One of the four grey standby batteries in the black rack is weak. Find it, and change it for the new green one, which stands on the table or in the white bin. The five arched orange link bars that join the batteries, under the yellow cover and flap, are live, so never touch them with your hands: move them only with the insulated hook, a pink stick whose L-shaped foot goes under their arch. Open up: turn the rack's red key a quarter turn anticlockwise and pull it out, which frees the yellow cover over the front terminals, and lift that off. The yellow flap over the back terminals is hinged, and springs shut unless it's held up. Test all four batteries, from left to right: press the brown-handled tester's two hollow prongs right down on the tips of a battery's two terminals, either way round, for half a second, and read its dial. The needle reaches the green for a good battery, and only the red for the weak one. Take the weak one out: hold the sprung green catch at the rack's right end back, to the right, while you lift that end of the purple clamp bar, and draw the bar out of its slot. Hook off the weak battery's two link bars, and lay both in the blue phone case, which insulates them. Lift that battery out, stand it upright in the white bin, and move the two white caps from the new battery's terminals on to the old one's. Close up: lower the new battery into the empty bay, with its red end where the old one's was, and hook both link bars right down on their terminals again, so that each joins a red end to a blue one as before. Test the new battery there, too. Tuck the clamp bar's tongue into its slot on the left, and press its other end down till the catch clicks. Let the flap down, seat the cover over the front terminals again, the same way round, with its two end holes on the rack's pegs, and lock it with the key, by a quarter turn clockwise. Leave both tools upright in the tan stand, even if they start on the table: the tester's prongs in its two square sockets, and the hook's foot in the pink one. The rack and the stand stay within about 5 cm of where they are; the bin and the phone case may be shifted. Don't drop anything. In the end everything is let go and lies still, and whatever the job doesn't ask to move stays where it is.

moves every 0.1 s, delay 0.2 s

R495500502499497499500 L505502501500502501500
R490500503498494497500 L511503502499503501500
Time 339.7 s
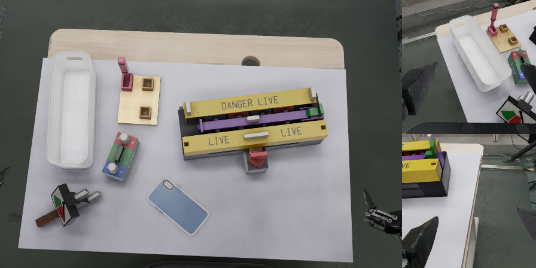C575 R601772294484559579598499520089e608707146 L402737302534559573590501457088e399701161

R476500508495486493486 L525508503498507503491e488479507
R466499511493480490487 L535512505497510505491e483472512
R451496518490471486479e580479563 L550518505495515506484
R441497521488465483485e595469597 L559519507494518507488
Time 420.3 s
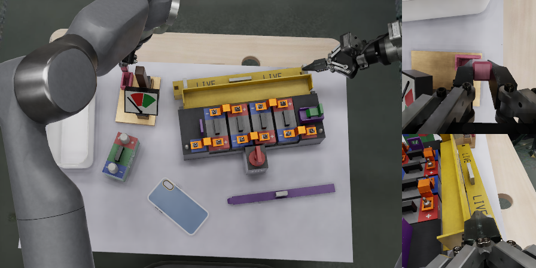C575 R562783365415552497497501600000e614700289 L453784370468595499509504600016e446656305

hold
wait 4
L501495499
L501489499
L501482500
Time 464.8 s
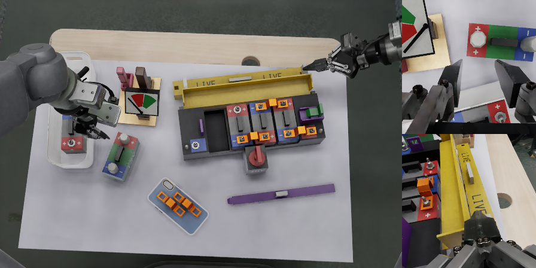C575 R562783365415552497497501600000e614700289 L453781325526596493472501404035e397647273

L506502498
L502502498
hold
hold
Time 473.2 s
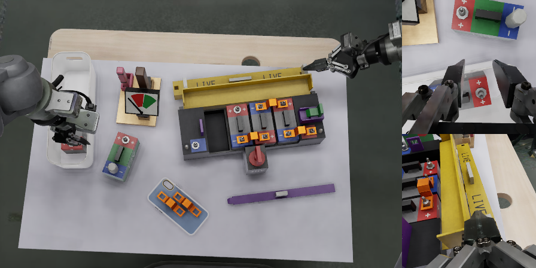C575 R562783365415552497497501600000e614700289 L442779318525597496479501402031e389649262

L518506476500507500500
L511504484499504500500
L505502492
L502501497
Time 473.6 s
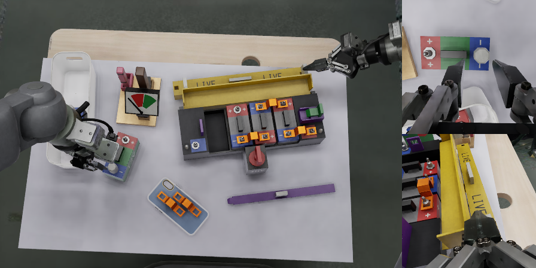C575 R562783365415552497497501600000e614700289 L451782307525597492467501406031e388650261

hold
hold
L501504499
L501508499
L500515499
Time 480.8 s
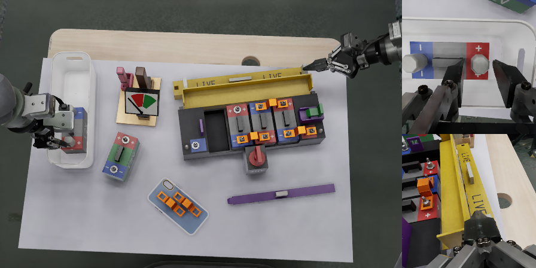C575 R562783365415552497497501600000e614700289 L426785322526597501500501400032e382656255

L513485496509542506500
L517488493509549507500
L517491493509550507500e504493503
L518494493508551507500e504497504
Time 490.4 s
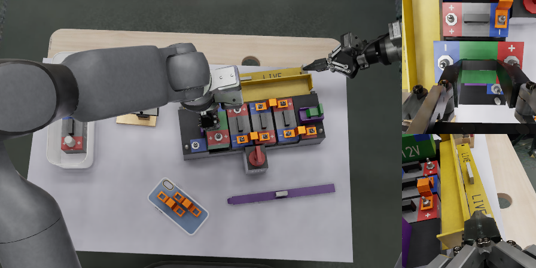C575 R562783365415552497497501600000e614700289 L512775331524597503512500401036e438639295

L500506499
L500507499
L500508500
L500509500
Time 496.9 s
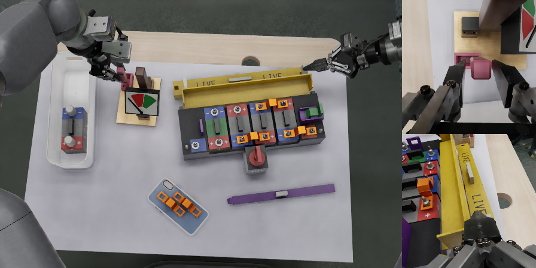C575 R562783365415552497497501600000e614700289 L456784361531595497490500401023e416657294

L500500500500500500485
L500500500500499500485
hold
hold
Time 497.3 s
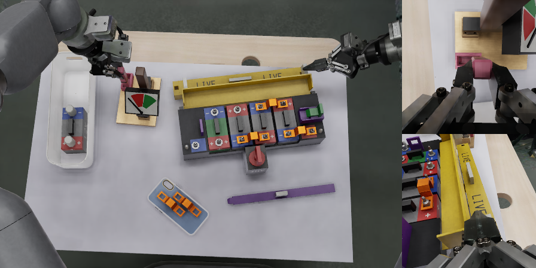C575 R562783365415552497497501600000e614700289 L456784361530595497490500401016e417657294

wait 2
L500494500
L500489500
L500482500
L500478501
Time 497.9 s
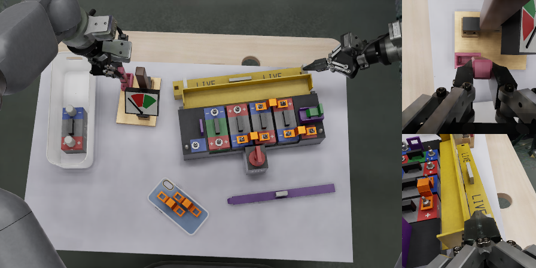C575 R562783365415552497497501600000e614700289 L457783361530595497490500400016e416656294

L500476501
L500477501
L501474497500501500490
L502472493500502500490
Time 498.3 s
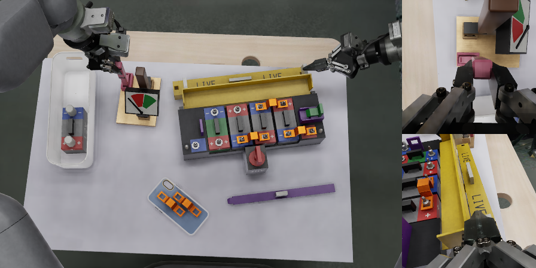C575 R562783365415552497497501600000e614700289 L456775361530595497490500400016e415651291

L504460487500503500490
L505450481499504501490
L507443479499505501490e488474475
L507443479499506500490e488477475
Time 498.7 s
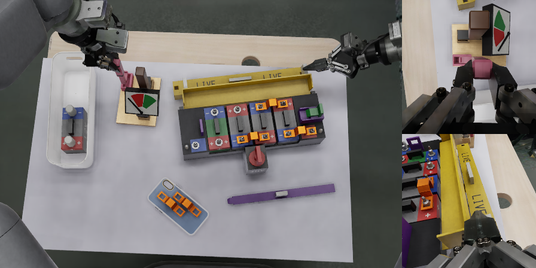C575 R562783365415552497497501600000e614700289 L458763357530595495488499401016e414644287

L509456477499506500490
L509468475499506501490
L510487467498507501490
L510499463498508501490
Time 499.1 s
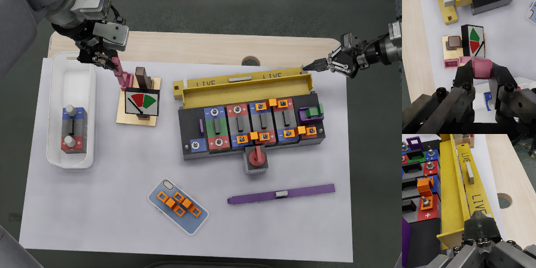C575 R562783365415552497497501600000e614700289 L461743348528595491480497402016e411635278

L513515453497510501490
L514525447496511501490
L515531441495512501490
L516531440495513502490
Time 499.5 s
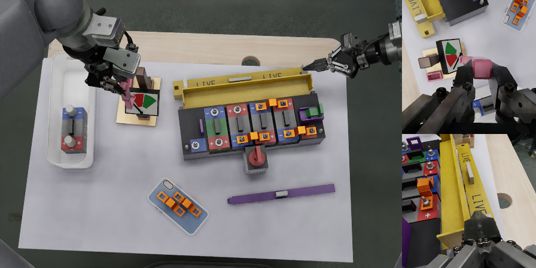C575 R562783365415552497497501600000e614700289 L466745332526595485469493405016e409632273

L516531439496513502490e495508504
L516532439496513502490e496511507
L518532438495513501490
L517531439495513501490
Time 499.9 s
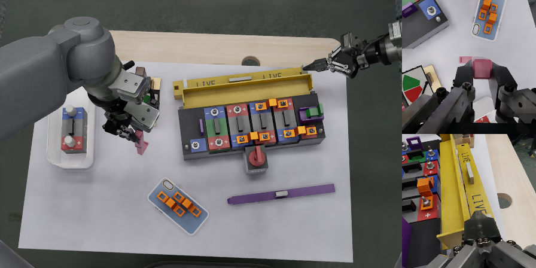C575 R562783365415552497497501600000e614700289 L472757310520595476454488412016e409633274

L514528446495511501490
L511525452495510501490
L508522467497507501490
L505521478498505501490e506515515
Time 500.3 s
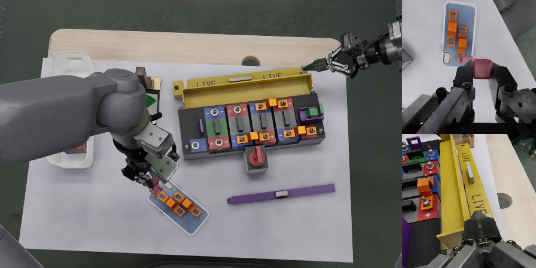C575 R562783365415552497497501600000e614700289 L479769288514594468441482421016e411637279

L502517490e501514511
L502513495
L501507500
L500503501
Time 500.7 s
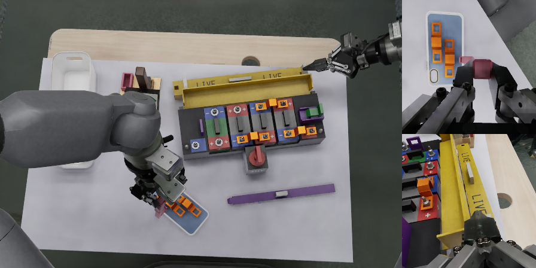C575 R562783365415552497497501600000e614700289 L481777281511593465437480425016e414641285

hold
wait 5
L500506500
L500511500
L500513500
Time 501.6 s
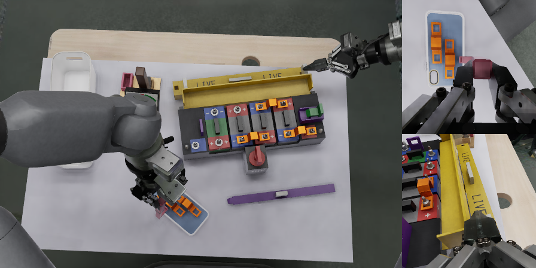C575 R562783365415552497497501600000e614700289 L481778281512593465436480425016e414643286

L499512500
L501507501
L503503503
L507502508
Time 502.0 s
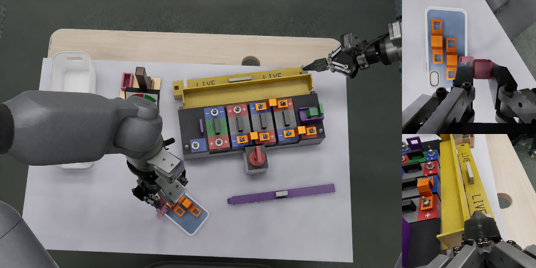C575 R562783365415552497497501600000e614700289 L481783281511593465436480425016e416645289

L511502511
L510501510
L508500508
L502499502502500497490
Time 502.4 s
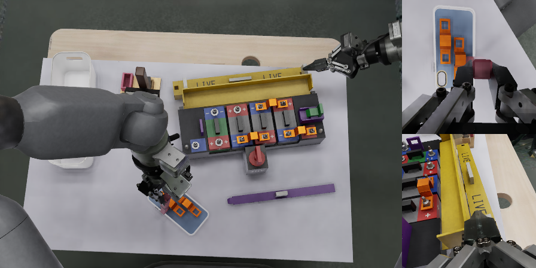C575 R562783365415552497497501600000e614700289 L484784285511593465436480425016e418646290

L499499498505500495490
L495498493508500493490
L495497491509500491490
L495497490507500493490e469502478
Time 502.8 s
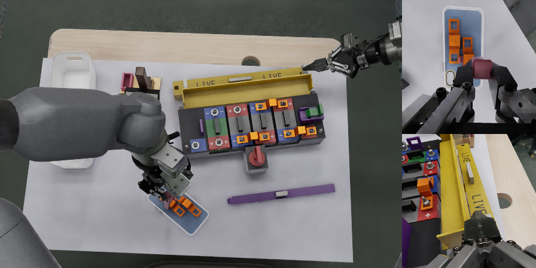C575 R562783365415552497497501600000e614700289 L484784286517595473435490424016e414647288

L496498491505500495490
L499494495502500497490
L499490497
L500484500
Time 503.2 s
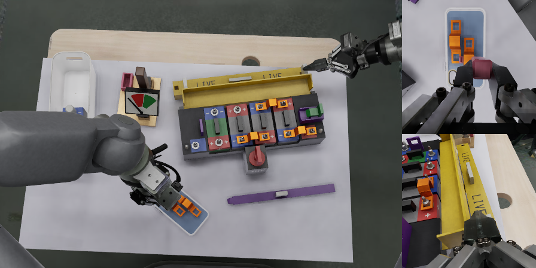C575 R562783365415552497497501600000e614700289 L483784284524595480435500424016e405647281

L501480500
L502480500
L501483500
L501490500
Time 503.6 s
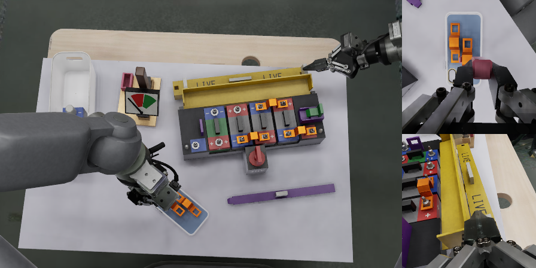C575 R562783365415552497497501600000e614700289 L483778284524595480435500424016e403644277

L501495500
L500498499
hold
hold
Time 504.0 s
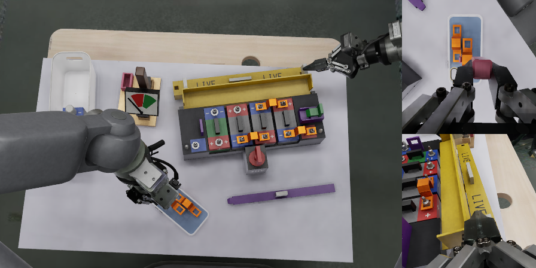C575 R562783365415552497497501600000e614700289 L483775284524595480435501424016e402642275

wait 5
L501495500
L501491500
L507488508501495500490
L512488515501490500490
L520484527501482500490
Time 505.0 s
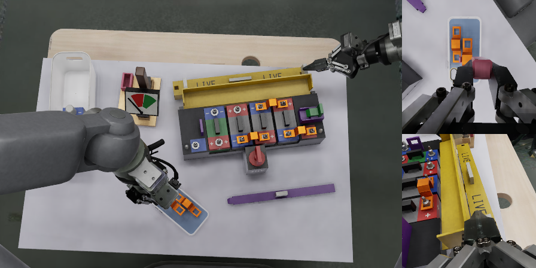C575 R562783365415552497497501600000e614700289 L484772284525595480437500422016e402641274

L526481536501476500490
L531477544502473500490
L533476546502471500490
L532477543501473500490
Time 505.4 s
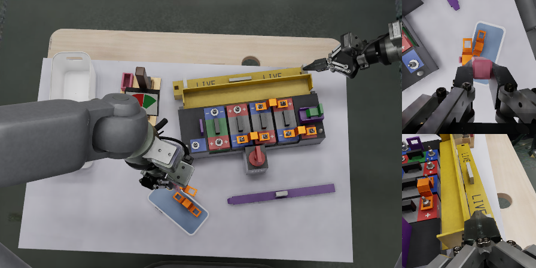C575 R562783365415552497497501600000e614700289 L491765294529595487461500408016e404640275

L529479539501475500490
L523484533501480500490e524485507
L519488526501484500490e527480504
L509499520502490501490
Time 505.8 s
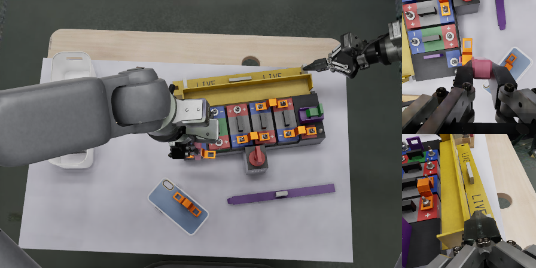C575 R562783365415552497497501600000e614700289 L505756311532595500502499400016e410638279

L505507513502494501490
L502512504e518491504
L500513501e522486502
L496508503
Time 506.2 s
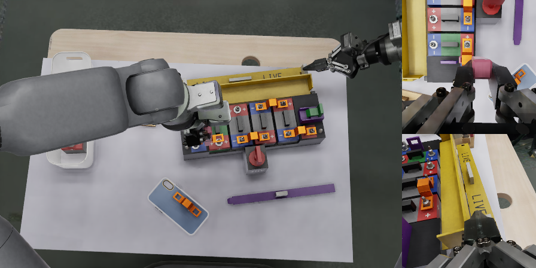C575 R562783365415552497497501600000e614700289 L509757316532595504512500401016e417634281

L497503503
L500500502
L500500502
hold
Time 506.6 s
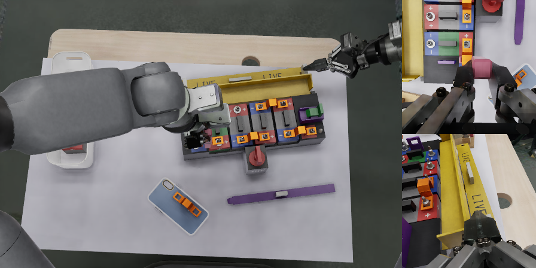C575 R562783365415552497497501600000e614700289 L507759316531595505512501401016e421631281

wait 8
L501503501500501500490
L501507501
L500512500e515494503
L499515499e518493504
L497515500
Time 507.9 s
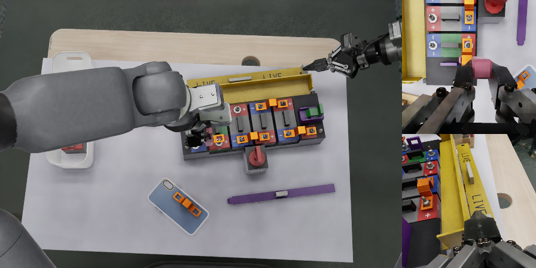C575 R562783365415552497497501600000e614700289 L508760317531595505511501401016e422631282

L498515500
L500515498
L500514498e511502506
L500509495e510498502
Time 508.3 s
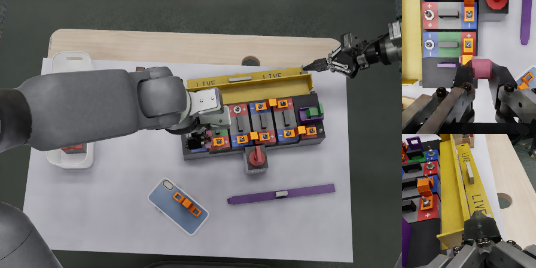C575 R562783365415552497497501600000e614700289 L508766317531595505512502401016e427631284

L499505491
L500501485
L501500480
L501500482
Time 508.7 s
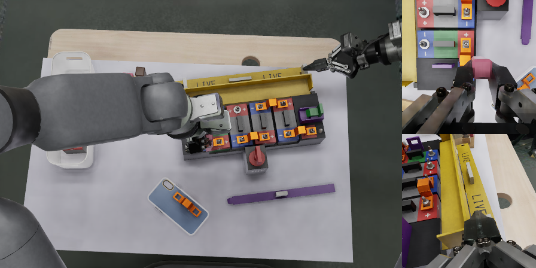C575 R562783365415552497497501600000e614700289 L508769315531595505512502401016e429631285

L501500487
L500495493
L500491497
L501489499e502490492
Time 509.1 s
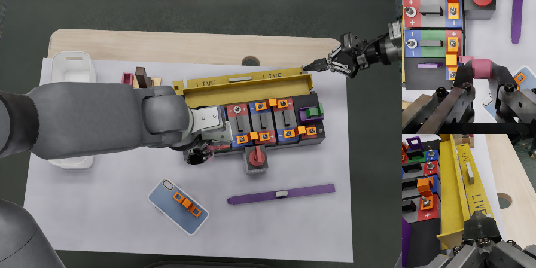C575 R562783365415552497497501600000e614700289 L509769310531595505512501401016e429629284

L500490498e504489492
L499495498
L499499498
L500501497
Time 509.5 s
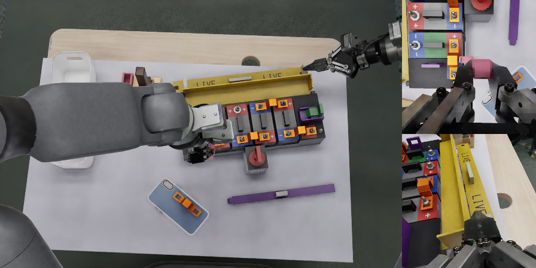C575 R562783365415552497497501600000e614700289 L509765311531595505512502401016e429627282

L500501498
L499500498
L499500498
L500501498
L500501498
L500501498
L500500498
L500500498
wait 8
L499495500
L499490500
L497491496499505499490
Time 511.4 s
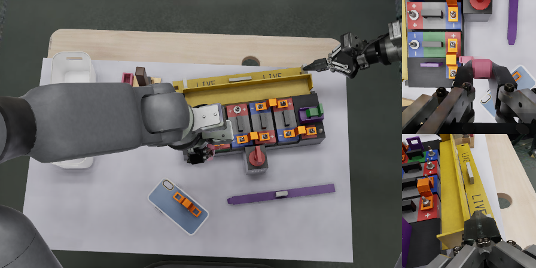C575 R562783365415552497497501600000e614700289 L509765310531595504512501401016e429626281

L494496490499509500490
L485506480498516501490e497499497
L480512470496524501490
L471518460494530502490
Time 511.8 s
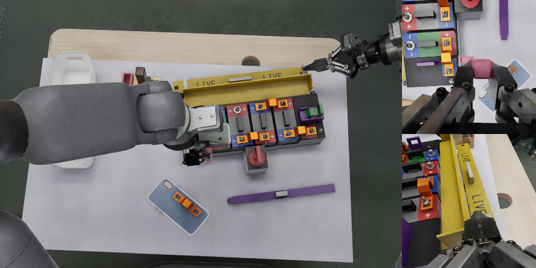C575 R562783365415552497497501600000e614700289 L507762306531595500501499400016e428625280

L468520455493535502490
L470519456494532502490
L475517463495527502490e501510510
L483516473496518502490e500513512
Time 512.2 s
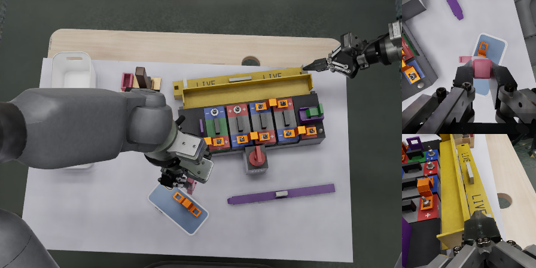C575 R562783365415552497497501600000e614700289 L496769290524595480457492410016e428626281

L490517482497511501490
L496515491498506500490
L499514496
L500509501
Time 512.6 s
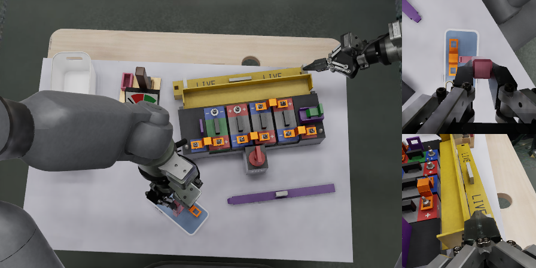C575 R562783365415552497497501600000e614700289 L490776279516594470437486424016e429630285

L500504501
hold
hold
hold
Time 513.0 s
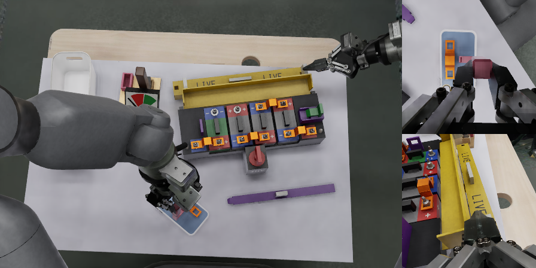C575 R562783365415552497497501600000e614700289 L490778279516594470437486424016e430632287

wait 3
L500506500
L500512500
L499515500
L499514500500501500490
L501508502e496511506
L503503503e494508504
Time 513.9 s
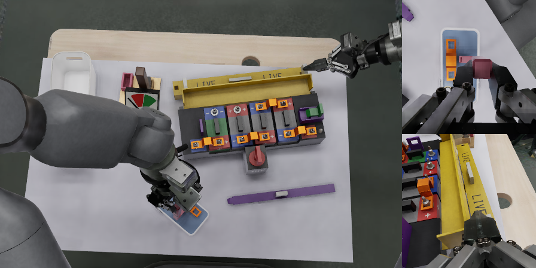C575 R562783365415552497497501600000e614700289 L490783280516594470436487424016e430635290

L508500508
L511500512
L511500512
L508500509
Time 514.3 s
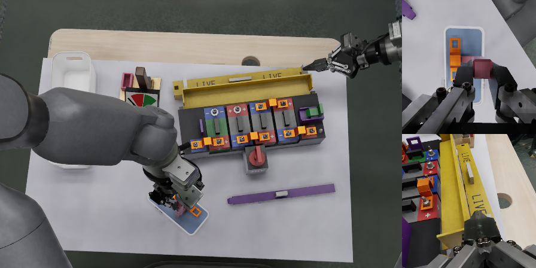C575 R562783365415552497497501600000e614700289 L492784283516594470436487425016e430638292

L502499502503500497490e486503497
L499498497507500494490e474501490
L497497492507499494490
L497496492506500494490
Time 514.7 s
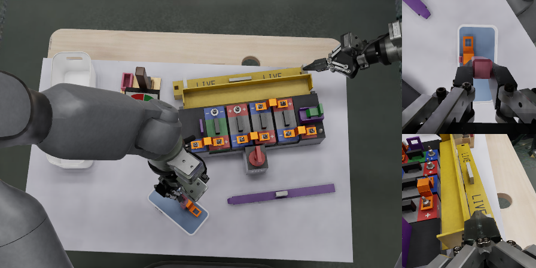C575 R562783365415552497497501600000e614700289 L493784285518595474435492424016e429639292

L497493495503500497490
L498490496
L500484499
L500480500
